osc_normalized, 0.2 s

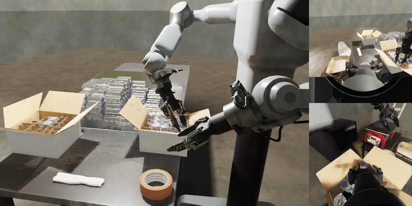R 280 60 112, -45 51 -73, 74 67 1, 32. L 300 328 206, 79 -23 -56, -29 -96 -1, 89. Camera 283 920 553, 12 -92 -36, -99 -12 0

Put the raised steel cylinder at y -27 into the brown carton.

[0.000, -0.004, -0.002, 0.000, 0.000, 0.000, 0.01, 0.000, 0.000, 0.000, 0.000, 0.000, 0.000, -1.00]
